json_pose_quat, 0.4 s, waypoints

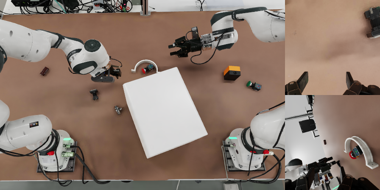R 515 -136 171, -4 96 -29, -25 -29 -92, 55. L 391 231 72, 5 -5 -100, 9 100 -5, 77. Camera -90 22 1040, 35 1 -94, -1 -100 -2
{"right": {"position": [0.515, -0.136, 0.171], "rotation": [0.588, -0.799, 0.088, 0.089], "gripper": 0.055}, "left": {"position": [0.391, 0.231, 0.072], "rotation": [0.026, 0.043, 0.998, -0.025], "gripper": 0.077}}

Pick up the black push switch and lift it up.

{"right": {"position": [0.502, -0.165, 0.186], "rotation": [0.708, -0.706, -0.010, 0.002]}, "left": {"position": [0.340, 0.306, 0.088], "rotation": [0.018, -0.075, 0.997, -0.011]}}
